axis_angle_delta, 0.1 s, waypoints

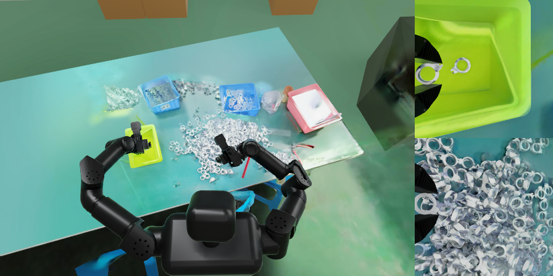R 467 -62 97, 38 24 -89, 55 -84 0, 28. L 562 391 70, 39 7 -92, 17 -99 0, 28. Camera -86 0 1307, 49 1 -87, -1 -100 -2

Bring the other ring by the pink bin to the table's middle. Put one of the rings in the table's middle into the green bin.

right position: -2.9 7.0 0.0; rotation: -0.07 0.03 1.00 7.4; gripper: 0.0
left position: 0.8 1.2 -4.2; rotation: 0.00 -0.97 0.22 0.5; gripper: 0.0
